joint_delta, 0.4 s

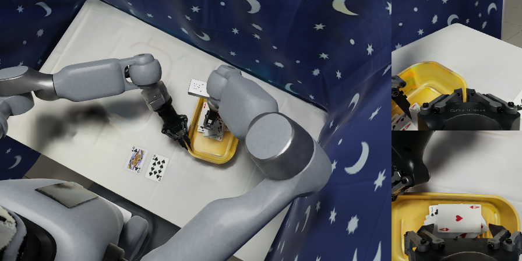R joints 42 73 -120 89 59 -18 -34, 467 -139 58, -1 8 -100, 98 20 1, 94. L joints 27 -66 34 -79 -10 -5 69, 326 -131 60, -40 -72 -57, -80 58 -16, 7. Camera 192 -219 1152, 18 9 -98, 45 -89 0

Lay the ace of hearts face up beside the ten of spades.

R460497513483487494515501 L500500500500500500500493
